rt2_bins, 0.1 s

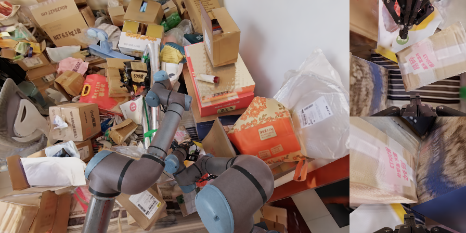R 561 -131 130, 55 -48 -68, 13 -75 64, 0. L 725 -94 218, -22 -22 -95, 5 97 -23, 0. Camera 138 41 1095, 56 -11 -82, -23 -97 -2

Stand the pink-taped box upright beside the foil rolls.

0 128 128 128 128 128 128 255 129 128 123 132 131 134 254
